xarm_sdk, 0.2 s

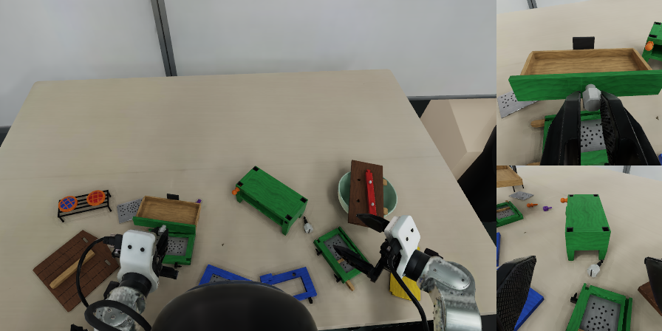R 300 -208 120, 65 72 -24, 74 -67 -2, 82. L 308 145 114, 95 -17 -25, -18 -98 -4, 14. Camera 19 2 671, 63 -3 -78, -2 -100 2
right.set_servo_cartesian([299.7, -207.7, 120.3, -175.8, -76.2, 43.7])
right.set_gripper_position(850)
left.set_servo_cartesian([307.5, 144.9, 114.3, -170.5, -75.4, -19.8])
left.set_gripper_position(145)

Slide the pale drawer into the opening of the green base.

right.set_servo_cartesian([301.1, -205.2, 122.1, -177.1, -76.6, 45.4])
left.set_servo_cartesian([310.1, 117.6, 115.4, -173.9, -66.0, -24.5])
left.set_gripper_position(0)
